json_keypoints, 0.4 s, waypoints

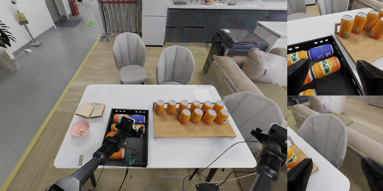R 247 -544 291, 61 -67 -44, -73 -69 4, 83. L 347 129 211, 78 -36 -52, -42 -91 0, 83. Camera -82 75 895, 70 0 -71, 1 -100 1
{"right": {"points": [174.2, -463.7, 343.0, 284.1, -508.3, 288.6, 209.7, -578.8, 292.8]}, "left": {"points": [254.4, 171.6, 273.7, 326.0, 81.9, 211.6, 369.0, 175.2, 211.2]}}

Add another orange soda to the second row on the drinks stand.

{"right": {"points": [174.0, -464.0, 343.0, 284.0, -508.6, 288.7, 209.5, -579.1, 292.6]}, "left": {"points": [227.8, 237.6, 261.1, 298.1, 167.0, 176.7, 323.1, 266.9, 176.8]}}
